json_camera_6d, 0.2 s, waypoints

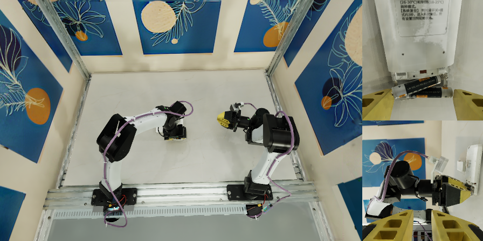R 183 -11 950, -98 -18 12, 0 54 84, 16. L -19 89 1033, 24 48 84, 97 -11 -21, 55. Camera 956, -1 -51 -86
{"right": {"position": [0.183, -0.011, 0.950], "rotation": [0.212, -0.826, 0.523, 0.004, 0.536, 0.844], "gripper": 0.016}, "left": {"position": [-0.019, 0.089, 1.033], "rotation": [0.009, -0.867, 0.498, 0.970, -0.113, -0.214], "gripper": 0.055}}

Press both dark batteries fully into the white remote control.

{"right": {"position": [0.183, -0.011, 0.950], "rotation": [0.212, -0.827, 0.521, 0.005, 0.534, 0.846], "gripper": 0.016}, "left": {"position": [-0.019, 0.089, 1.033], "rotation": [0.009, -0.867, 0.498, 0.970, -0.113, -0.214], "gripper": 0.049}}
